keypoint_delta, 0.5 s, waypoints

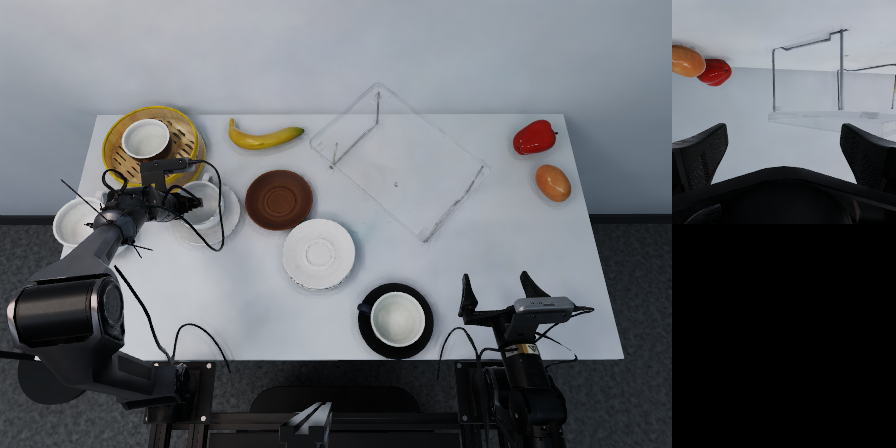R 291 737 186, -2 31 95, -100 4 -4, 100. L -347 816 368, -8 92 39, -99 -3 -15, 7. Camera 881, 0 93 37, 100 0 0

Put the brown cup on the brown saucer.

R500500500505499500496500500 L500499499474499496527501504
